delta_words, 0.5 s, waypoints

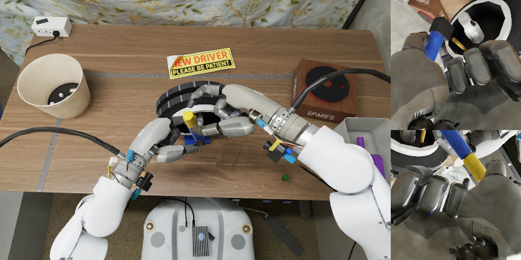R -1 470 239, -80 58 -11, 15 1 -99, 44, tips -40 -147 235, -37 -203 236, -9 -152 134, 12 -153 130, 32 -156 123. L 6 581 243, 81 56 13, -17 2 98, 19, tips -51 154 226, -52 184 227, -23 155 128, -2 156 126, 18 165 120. Camera 823, 0 91 41, 100 0 0

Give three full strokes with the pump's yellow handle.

R left 9 down 7 near 2 tipright 1 close 5t501498500i501503500 L right 0 tipaway 0 close 19i500500500
